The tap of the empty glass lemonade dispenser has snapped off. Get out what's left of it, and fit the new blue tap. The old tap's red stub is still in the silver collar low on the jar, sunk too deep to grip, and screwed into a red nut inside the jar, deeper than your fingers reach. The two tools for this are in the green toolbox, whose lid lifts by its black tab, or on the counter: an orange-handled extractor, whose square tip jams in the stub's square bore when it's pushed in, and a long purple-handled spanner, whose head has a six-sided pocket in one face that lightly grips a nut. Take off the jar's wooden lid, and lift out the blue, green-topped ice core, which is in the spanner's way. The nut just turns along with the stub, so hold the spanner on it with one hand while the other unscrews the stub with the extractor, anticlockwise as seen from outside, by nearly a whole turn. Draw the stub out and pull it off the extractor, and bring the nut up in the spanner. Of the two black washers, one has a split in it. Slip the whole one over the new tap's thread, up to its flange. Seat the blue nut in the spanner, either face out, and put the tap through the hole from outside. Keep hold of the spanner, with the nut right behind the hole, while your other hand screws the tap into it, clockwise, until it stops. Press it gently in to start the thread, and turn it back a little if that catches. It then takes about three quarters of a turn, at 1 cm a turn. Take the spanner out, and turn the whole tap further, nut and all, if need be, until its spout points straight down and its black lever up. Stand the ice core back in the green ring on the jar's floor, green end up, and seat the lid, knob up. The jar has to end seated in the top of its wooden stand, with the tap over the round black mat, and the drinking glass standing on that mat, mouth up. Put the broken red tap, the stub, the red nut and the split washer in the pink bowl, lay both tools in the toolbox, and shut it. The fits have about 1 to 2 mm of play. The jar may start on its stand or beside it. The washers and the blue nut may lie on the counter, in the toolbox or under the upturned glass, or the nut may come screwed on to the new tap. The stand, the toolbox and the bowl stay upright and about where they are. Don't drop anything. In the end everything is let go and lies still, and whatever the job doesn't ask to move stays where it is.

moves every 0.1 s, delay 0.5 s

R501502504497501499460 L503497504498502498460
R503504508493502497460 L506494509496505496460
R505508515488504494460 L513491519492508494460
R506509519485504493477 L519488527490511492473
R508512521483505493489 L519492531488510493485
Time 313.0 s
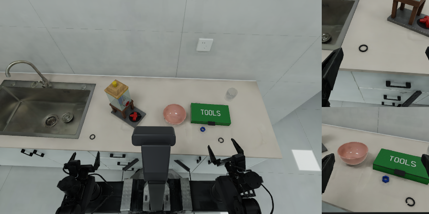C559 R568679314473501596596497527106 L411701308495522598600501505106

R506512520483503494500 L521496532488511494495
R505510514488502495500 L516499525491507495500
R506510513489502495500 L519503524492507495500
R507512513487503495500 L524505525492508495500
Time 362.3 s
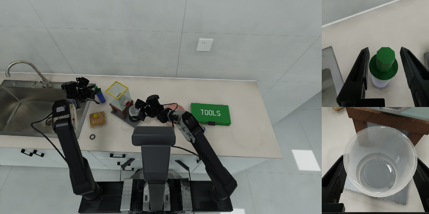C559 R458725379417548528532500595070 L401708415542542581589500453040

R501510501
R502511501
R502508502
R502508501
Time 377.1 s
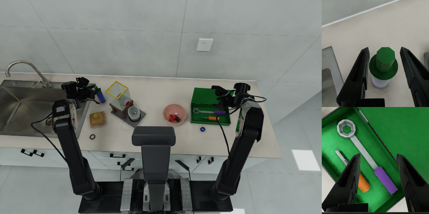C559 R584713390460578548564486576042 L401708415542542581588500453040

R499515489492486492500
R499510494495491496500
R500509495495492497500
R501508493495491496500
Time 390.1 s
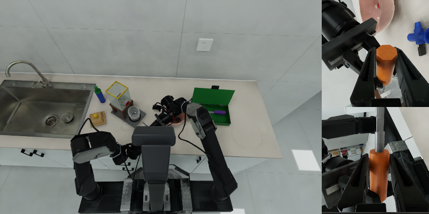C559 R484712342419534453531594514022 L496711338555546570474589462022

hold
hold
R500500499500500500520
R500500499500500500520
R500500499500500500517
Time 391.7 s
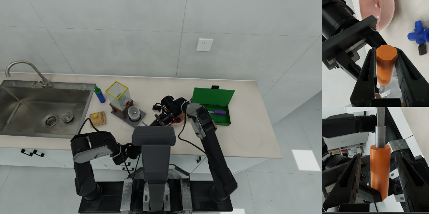C559 R486711342419534452531594514040 L495711338554546570474589462022

R515502508508501499500 L489496527496494506490
R523504510512500498500 L486498530494494508490
R522504511511501498500 L487497530496494507490
R526504512513501498500 L487497531496494506490
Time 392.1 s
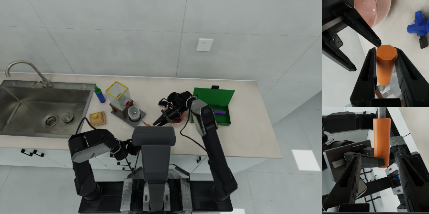C559 R493709347419535453531594517040 L492712344547553570468585458022

R531506513517499497500 L485500532494493508490
R523503511511500497500 L488500523496495505490
R523503511510500497500 L489498517498497502490
R529506513515498496500 L484500515498498502490
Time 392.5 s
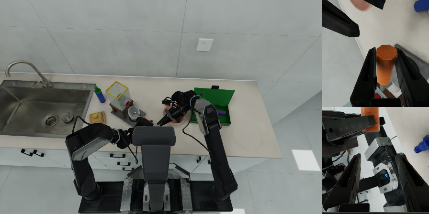C559 R500710350420543459533590529040 L487711356534562570463578449022

R523504510510500497500 L487500513
R524503511510500496500 L489499509
R529506512515497495500 L490500506
R524504511511499496500 L492500504
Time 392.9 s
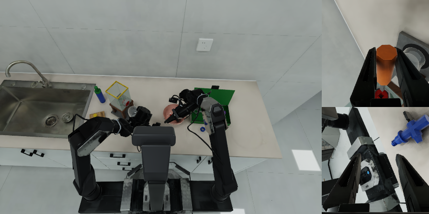C559 R509712354422552466535582545040 L483711365526568568461572443022

R525503511510499496500 L494500502
R529506513513496494500
R524504510509498495500
R525504511510499494500
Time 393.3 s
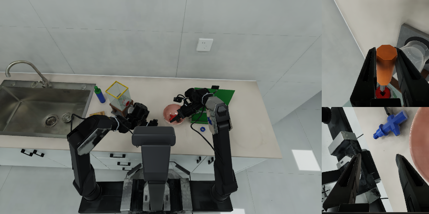C559 R518714358426562473538571559040 L479711369525569568460571442022

R530505513513496493500
R524503511510498495500
R526504512509498494500
R531505514512495492500
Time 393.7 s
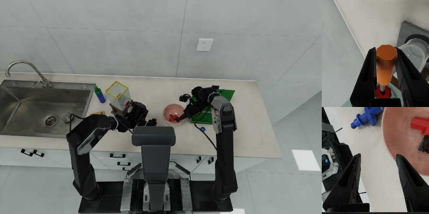C559 R528717362432570481540558571040 L478711370524570568461571441022

R525504512509497493500
R526504513509497493500
R530505514511495491500
R526504513509497493500
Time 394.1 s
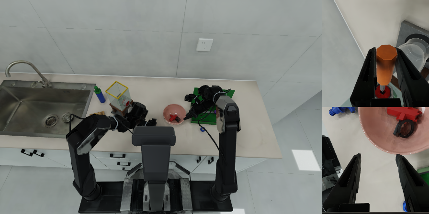C559 R538718366438578489541544580040 L478711370524570568461571441022

R527503513508496492500
R532505514509494490500
R527504513507496492500
R527506512506496491500
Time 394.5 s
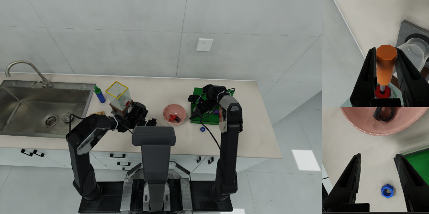C559 R548721369448585495539529587040 L478711370524570568461571441022

R531507514507494489500
R527506512506496491500
R528506512505496491500
R532507514506493489500
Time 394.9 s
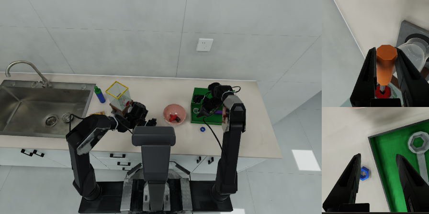C559 R560722375460591504535512593040 L478711370524570568461571441022

R528506512504495490500
R528506512503496490500
R528506513503494490500
R528506512503495490500
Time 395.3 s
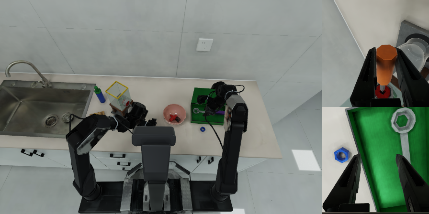C559 R570724379472596508528500596040 L478711370524570568461571441022

R517505507501498494500
R513503505501498496500
R514503506501497495500
R516503506501497495500
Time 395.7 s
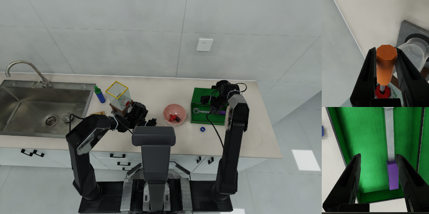C559 R580726383484598512520492598040 L478711370524570568461571441022

R513504505500498496500
R511503504500499496500
R509503504500498496500
R509502503500498497500
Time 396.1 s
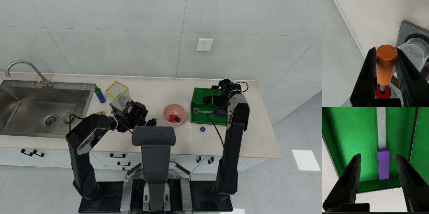C559 R587727386492599513515488598040 L478711370524570568461571441022

R509502503500499497500
R510502503500499497500
R506502502
R504502501
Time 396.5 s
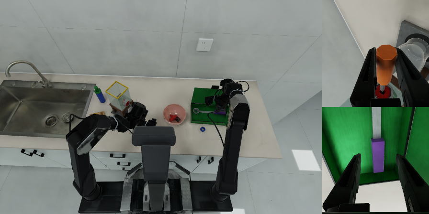C559 R591728387498599514511487598040 L478711370524570568461571441022

R502501501
R502501501
R502501500
R502501500
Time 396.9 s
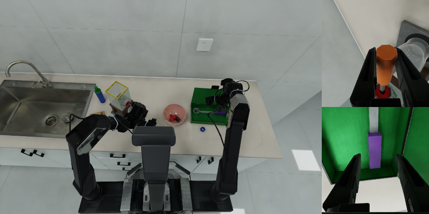C559 R594728388501599514509486599040 L478711370524570568461571441022

R502501500
hold
hold
hold
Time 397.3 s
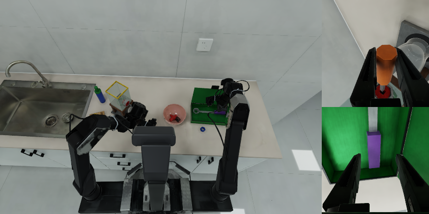C559 R594729389501599514508486599040 L478711370524570568461571441022

hold
R499510500501500500496 L497500502
R499520500 L495501503
R498517497 L495501503
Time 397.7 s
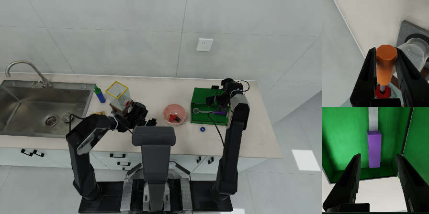C559 R594729389501599514508486599040 L478711370524570568461571441022

R498516497 L498500501
R498516500
R498517499
R499513499
R499512498
R498510499
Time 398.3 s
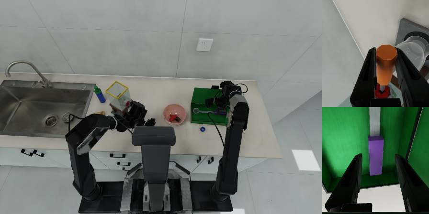C559 R594735389501599514508485599037 L476712370524570567460570441022

R498510499
R498510499
R498510498
R498509498
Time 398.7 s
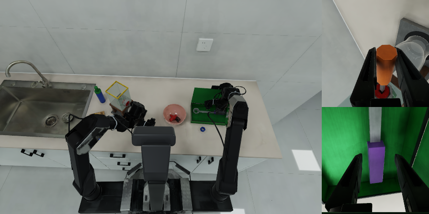C559 R594739389501599515508485599037 L476711370524570567460570441022

R498506499
R499503499
R499501499
hold
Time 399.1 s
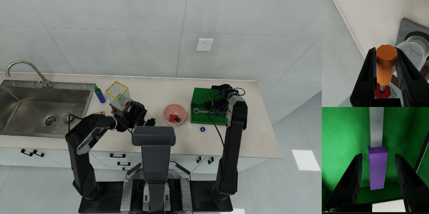C559 R595742389501599515508485599037 L476711370524570567460571441022

R498501500
R498501500
hold
R499501500499500499463
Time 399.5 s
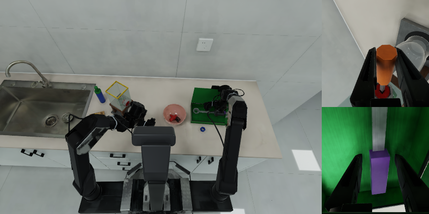C559 R595744389501599514508485599037 L476711370524570567460571441022

R499500499499500499463
R498501500500500500477
R498501500500500500478
R499499500500500500478
R499492500
R500484501
R500473502
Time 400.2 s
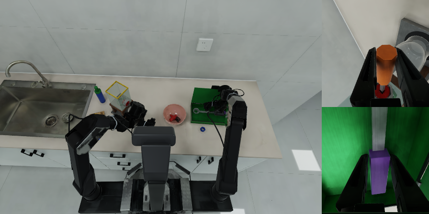C559 R595744389502599514508486599024 L476711370524570567460571441022

R501464504
R501459504
R501458504
R501473503
R501488504
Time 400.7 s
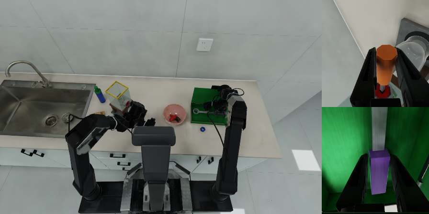C559 R594741388502599511508489599024 L476711370524570567460571441022

R501497501
hold
hold
hold
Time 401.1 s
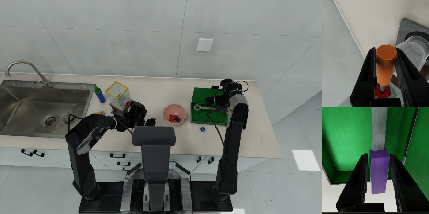C559 R594729388502599512508487599024 L476711370524570567460571441022

L498500502
L495500504
L494500504
L494500504
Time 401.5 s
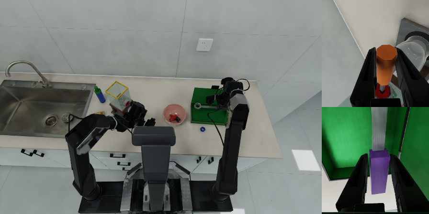C559 R594727389502599513508487599024 L476711370524570567460571441022

L494500504
L494499504
L494499504
L494499504
L494500504
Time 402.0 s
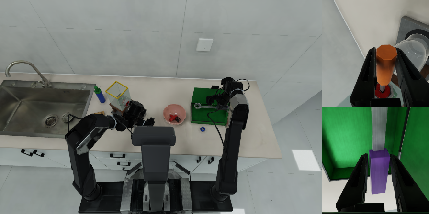C559 R594727389502599513508487599024 L475711371524570567460570441022

L494499504500499500490
L492500505
L491501505
L490501506
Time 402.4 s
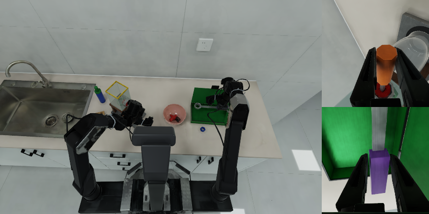C559 R594727389502599514508486599024 L473711372524570567460570441022

L490500507
L490500507
L492501505
L494501504
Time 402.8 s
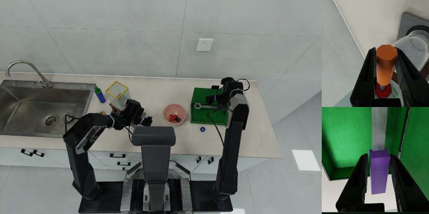C559 R594727389502599514508486599024 L472711373526570567460570441022

L496501503
L496501503
L496501503
L496500503
